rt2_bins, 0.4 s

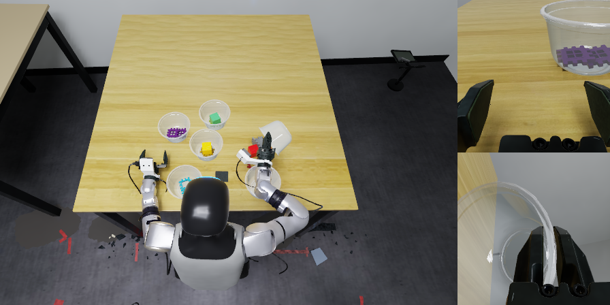R 404 -189 187, 98 -11 16, -18 -12 98, 9. L 380 276 46, 100 5 -6, 4 -100 -6, 82. Camera -119 -49 1028, 46 1 -89, 4 -100 1

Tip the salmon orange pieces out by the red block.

0 128 128 128 128 128 128 243 128 128 128 128 128 128 0
